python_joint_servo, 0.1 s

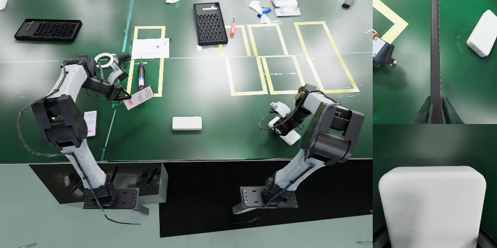R joints -23 103 62 -48 -4 -59, 290 -420 14, 5 6 -100, 59 -80 -2, 68. L joints 9 115 97 -72 43 57, 397 257 136, 11 -68 -73, -77 -52 38, 8. Camera -113 -7 848, 46 2 -89, -1 -100 -2
right.servo_j([-0.403, 1.800, 1.087, -0.838, -0.074, -1.037])
right.gripper.move(0.068)
left.servo_j([0.157, 2.011, 1.693, -1.250, 0.756, 0.993])
left.gripper.move(0.008)

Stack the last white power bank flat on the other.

right.servo_j([-0.392, 1.807, 1.086, -0.819, -0.074, -1.037])
right.gripper.move(0.065)
left.servo_j([0.157, 2.013, 1.697, -1.248, 0.756, 0.993])
left.gripper.move(0.000)
